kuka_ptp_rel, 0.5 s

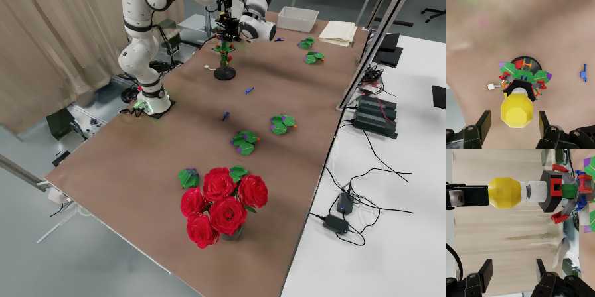R joints 12 19 22 -107 48 65 -46, 211 -129 365, -96 19 -18, 17 -3 -98, 59. L joints -46 7 -29 -92 3 96 -141, 183 -26 402, -3 4 -100, 92 -39 -4, 63. Camera 859 -1159 866, -32 51 -80, 86 50 -3

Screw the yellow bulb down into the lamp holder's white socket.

R: PTP_REL {A1 -0.04, A2 0.17, A3 0.03, A4 0.09, A5 0.10, A6 -0.06, A7 -0.20}
R: GRIP(59.6)
L: PTP_REL {A1 0.00, A2 -0.08, A3 0.08, A4 -2.01, A5 0.10, A6 1.65, A7 -0.10}
L: GRIP(62.5)
